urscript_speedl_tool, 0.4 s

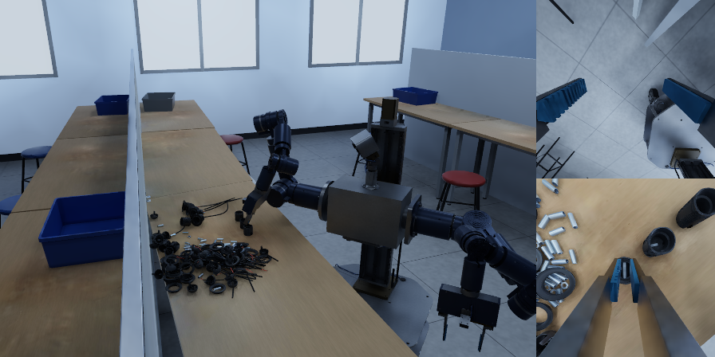R -88 808 1690, -35 92 15, 38 -1 93, 11. L 581 910 1071, -4 99 -10, -87 2 49, 92. Base. Head -58 32. Camera 871, 0 34 94, 100 0 0

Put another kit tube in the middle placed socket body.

speedl(in_tool([0.029, -0.006, -0.044, 0.17, -0.03, -0.19]), a=5) # right
rq_move(204) # right
speedl(in_tool([0.000, 0.000, 0.000, 0.00, 0.00, 0.00]), a=5) # left
rq_move(1) # left
set_base([0.000, 0.000, 0.000])
set_head([0.00, 0.00])
